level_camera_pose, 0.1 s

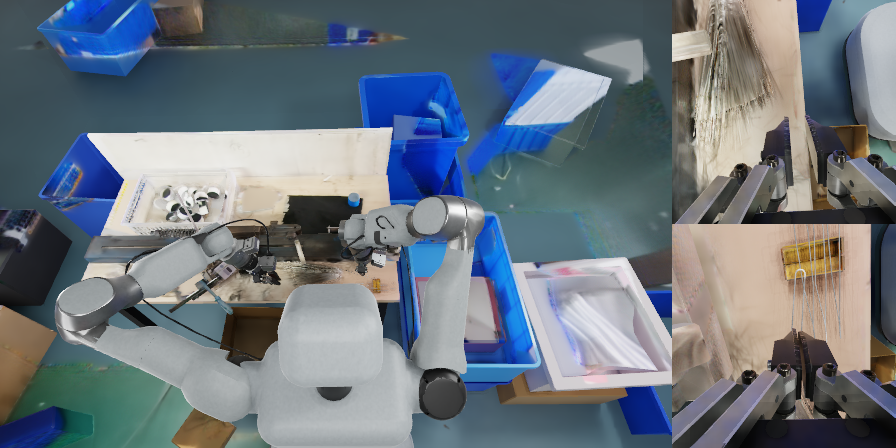R 65 1203 603, 3 100 2, -16 2 -99, 5. L -225 1141 547, 44 90 0, 0 0 -100, 12. Camera 1263, -2 83 56, 100 3 0
R516801401503600502484502401005 L444785387544590500500500400012

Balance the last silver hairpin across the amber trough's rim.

R518801401509600501497501400004 L444785387544590500500500400011
